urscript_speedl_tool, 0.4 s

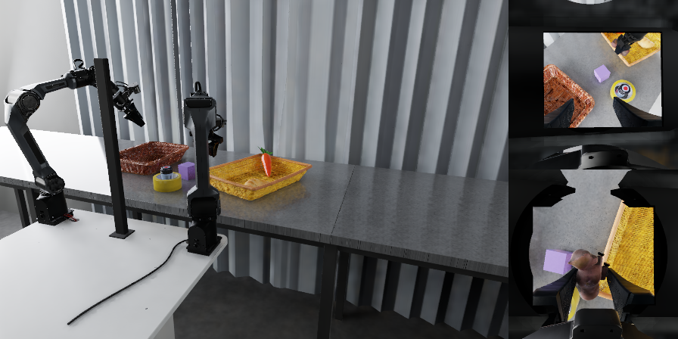R -180 365 1337, 5 95 30, 88 10 -46, 51. L -448 243 1358, 56 77 31, 37 10 -92, 71. Camera 493, 0 31 95, 100 -1 0

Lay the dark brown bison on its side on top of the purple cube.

speedl(in_tool([-0.003, -0.128, 0.026, 0.11, 0.01, -0.42]), a=5) # right
rq_move(217) # right
speedl(in_tool([0.000, 0.000, 0.000, 0.00, 0.00, 0.00]), a=5) # left
rq_move(72) # left
